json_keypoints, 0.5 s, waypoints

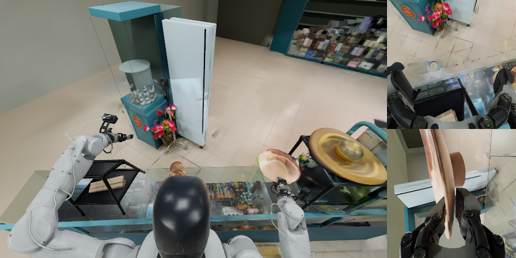R 362 -549 243, 90 -29 -32, -30 10 -95, 8. L 563 355 432, 80 -19 -57, -24 -97 -1, 120. Camera -67 -43 1105, 70 -1 -71, -2 -100 0
{"right": {"points": [253.6, -513.9, 281.5, 366.0, -550.7, 256.6, 357.6, -547.8, 230.0]}, "left": {"points": [467.5, 377.4, 501.1, 546.7, 286.9, 431.4, 579.9, 423.1, 433.4]}}

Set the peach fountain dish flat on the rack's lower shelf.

{"right": {"points": [256.1, -522.9, 319.6, 367.8, -560.1, 294.4, 362.3, -558.3, 275.2]}}
